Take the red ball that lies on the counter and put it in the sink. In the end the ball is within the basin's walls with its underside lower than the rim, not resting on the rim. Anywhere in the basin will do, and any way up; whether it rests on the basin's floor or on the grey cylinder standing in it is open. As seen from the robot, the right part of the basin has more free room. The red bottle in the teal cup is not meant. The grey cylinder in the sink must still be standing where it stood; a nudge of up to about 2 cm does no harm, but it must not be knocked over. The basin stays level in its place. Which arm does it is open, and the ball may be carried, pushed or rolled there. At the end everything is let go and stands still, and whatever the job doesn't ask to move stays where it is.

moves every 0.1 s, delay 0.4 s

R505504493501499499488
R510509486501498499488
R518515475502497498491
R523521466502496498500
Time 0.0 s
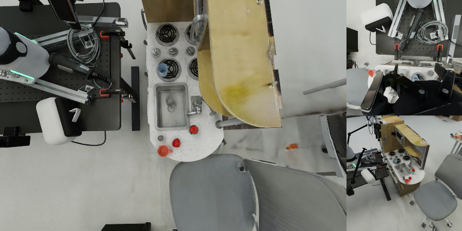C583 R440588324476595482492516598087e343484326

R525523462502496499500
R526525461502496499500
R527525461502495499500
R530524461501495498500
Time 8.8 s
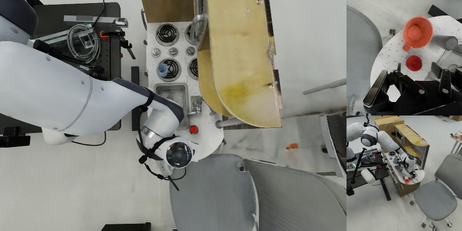C583 R503689238500600501451499587075e424550283

R500508497
R500505497499499501460
R500502497499499501460
R500500497499499501460
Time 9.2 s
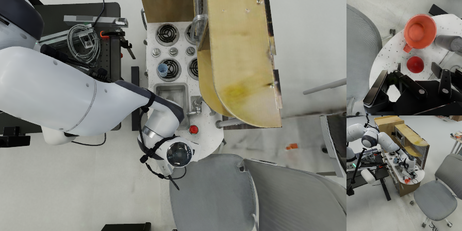C583 R504692238501600501451499587075e424552283

R499500498499499501460
R498500499499499501460
R498500499499499502460
R498500499499499502460
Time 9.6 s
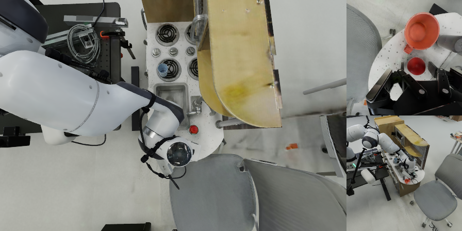C583 R504694238501600501451499587062e425554283

R498500499499499502460
R497500500
R497500500
R497500500
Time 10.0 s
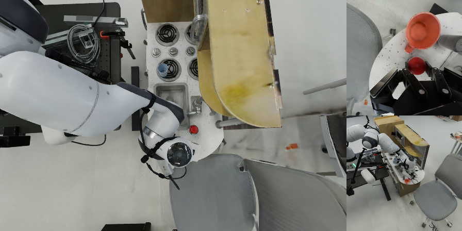C583 R504694238501600501451499587044e425554282

R497500500
R497500500
R497500500
R497500500
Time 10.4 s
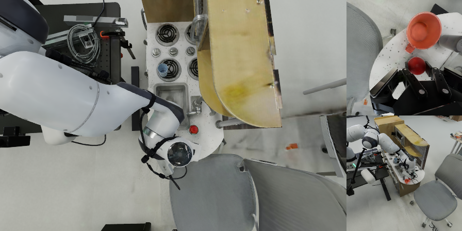C583 R504694238501600501450500587044e425554282

R497500501
R498500501
hold
hold
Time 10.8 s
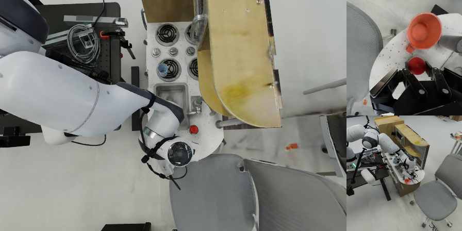C583 R504694237501600500449500586044e425554282

R499496501
R499492501
R499484501500502500490
R499476502500503500490
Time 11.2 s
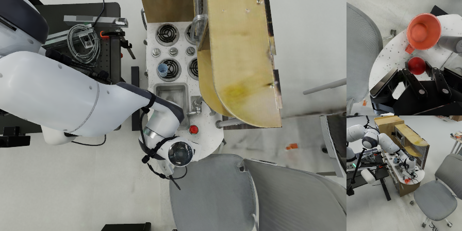C583 R504694237500600500450500586044e425554282

R498469508500507500490
R495465514500511501490
R491466526501515501490
R488469535501518501490
R486475543501521501490
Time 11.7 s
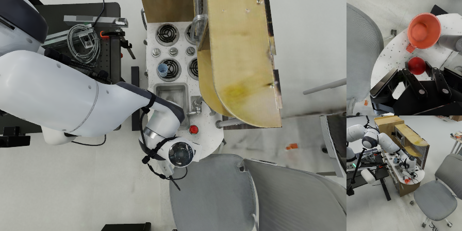C583 R504693237500600500451500587044e425554282

R485480546500523501490
R485485544499525500490
R485487542498526500490
R485488540498528499490
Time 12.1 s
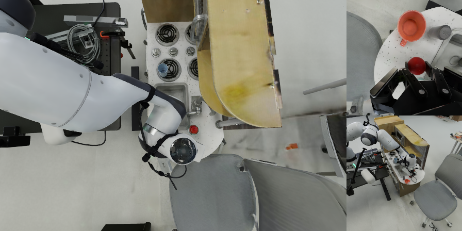C583 R506686242500600500464500593044e425547285

R485488538498529499490
R485489537498529499490
R485490536498529499490
R486494534498529499490
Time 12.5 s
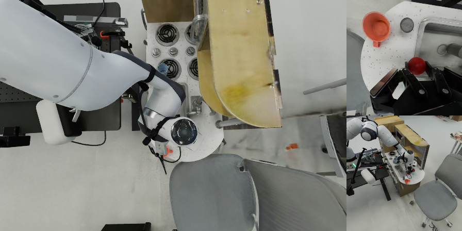C583 R505684255498600502486498599044e426541292

R487498531497529498490
R488505524497529498490
R489510518497528498490
R490518509497527498490
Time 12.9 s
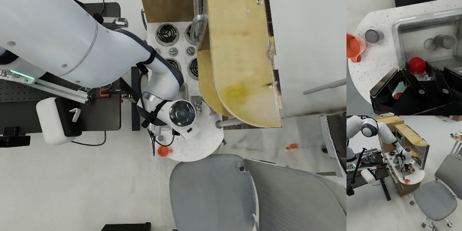C583 R503685268498600502514498599044e428538300

R493526502497526498490
R495531496497524498490
R497534493497523498490
R502532491497521498490
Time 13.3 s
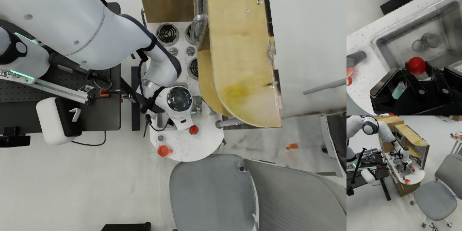C583 R501688277498600502540499592044e430538306

R504528491496518498490
R506519491496513498490
R507516492496508497490
R507513492497505497490
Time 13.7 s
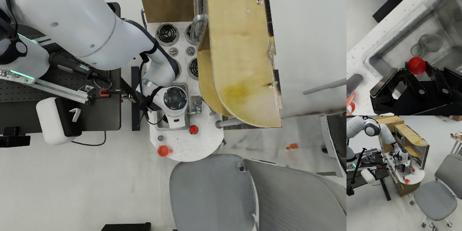C583 R499696279498600503558499582044e432543308

R506511492497504497490
R505510492497503497490
R504509492497503497490
R504509492497502497490
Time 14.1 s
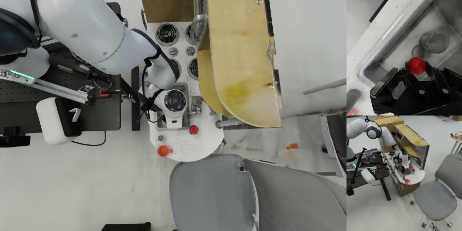C583 R499704279497600503568500573044e434550308

R504508493497502497490
R504508493497502497490
R504505493497502498490
R503502493498502498490
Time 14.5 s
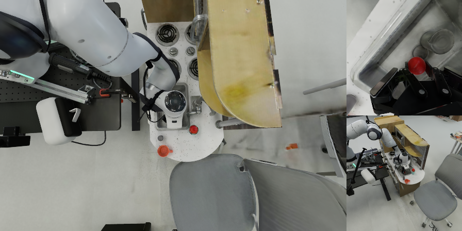C583 R499708279497600502569500572044e434553308

R503500493498502498490
R503498493498502498490
R502498493498502498490
R502498493498502498490
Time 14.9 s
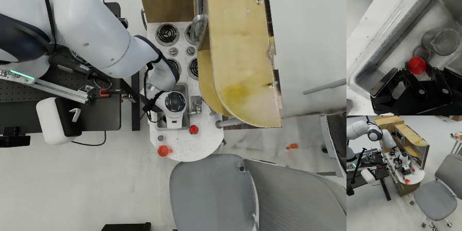C583 R499710278497600502569500572044e435556308

R501498493498502498490
R501498493498502498490
R501498494498502498490
R501498493498502498490
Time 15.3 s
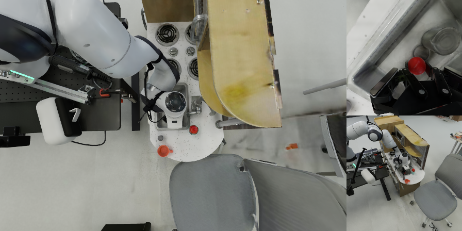C583 R499710278498600502569500572044e435556308

R501498493498502498490
R501498493498502498490
R501498494498502498490
R501498494498502498490
R501498494498502498490
R501498494498501498490
R501498495498501498490
R501498495498501498490
R500499495
R500499495
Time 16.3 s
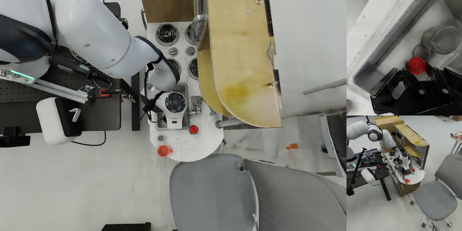C583 R500710278498600502570500571044e435556308

R500499495
R500498495
R500498495
R499498496
R499499497
R499499497
R498499498
R498499499
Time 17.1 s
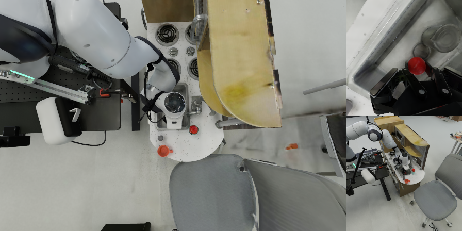C583 R500710277499600502571499571044e435556308

R498499499
R498499499
R498499499499499500514
R498499499499499500512
R498499500499499500512
R498499500499499500506
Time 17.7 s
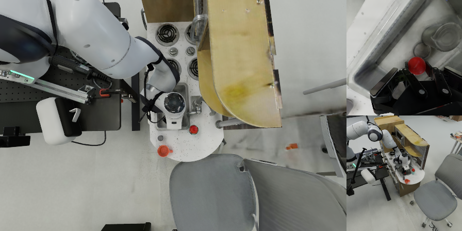C583 R500710277500600501571499570044e435557308

R498499500
R497499500
R497499500
R497499500
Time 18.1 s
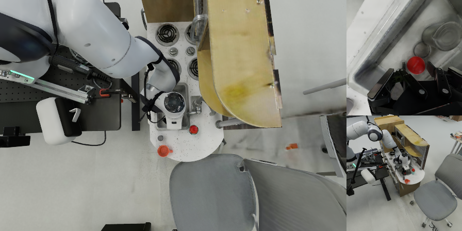C583 R500710277500600501571500570056e435557308

R497499500
R497499500
R498499500
R497492501
R497485501
R496470501
R494456501
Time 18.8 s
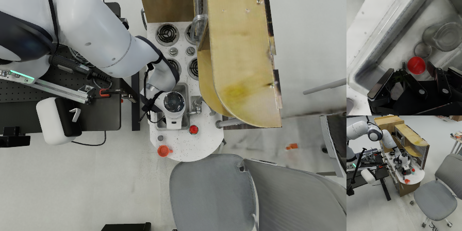C583 R500710277500600500571500570056e435557309

R493438502
R490425504
R486419506
R480416508503500503500
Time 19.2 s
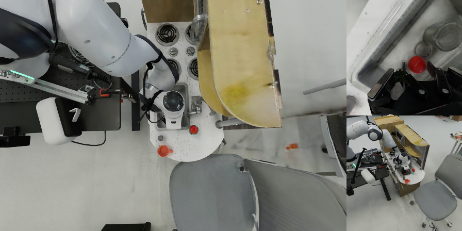C583 R500708276500600499571501571056e434554310

R476428509503500504532
R475440509503499504532
R478460508503499504529
R482477507502499504519
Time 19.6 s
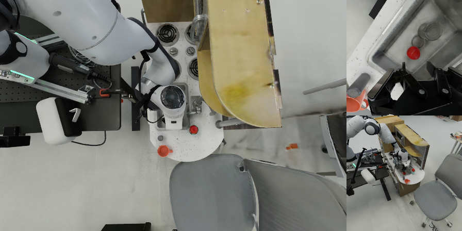C583 R501694275503600497571500571056e432543311

R486488505502498504509
R489493504501498503500
R492494503501498503500
R494493503501498503500
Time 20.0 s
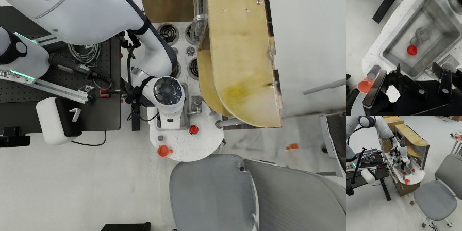C583 R499676275503600498572499570078e427527313

R496492502501498502500
R496492502501498502500
R496492502501498502500
R496492502501498502500
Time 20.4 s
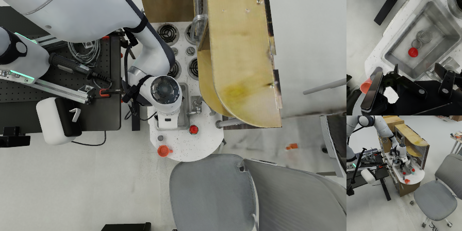C583 R496675276502600499572499570087e426525313

R497491502
R497492502
R497493502
R497495501
R496497501
R497497501
R497497501
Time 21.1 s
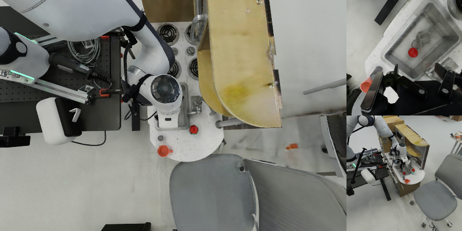C583 R496674277501600499571500571087e425525314

R497497501
R498497501
R498497501
R498497500
R498497500
R498497500
R498497501
R498497501
R498497500
R498497500
R498498500
R498498500
R498498500
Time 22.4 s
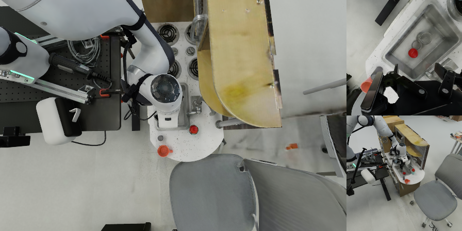C583 R495674277501600499570500571087e425524314

R499498500
R499498500
R499498500
R499498500
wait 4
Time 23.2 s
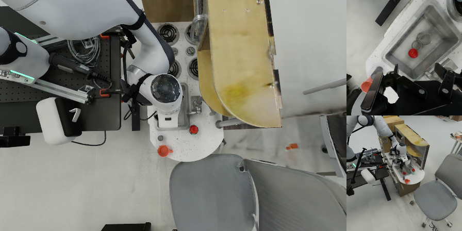C583 R495674277500600499570500571087e425524314

hold
hold
hold
hold
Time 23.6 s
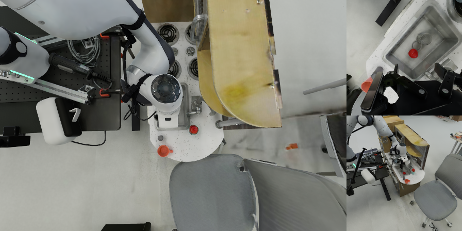C583 R495673277500600500570500571087e425524313

done
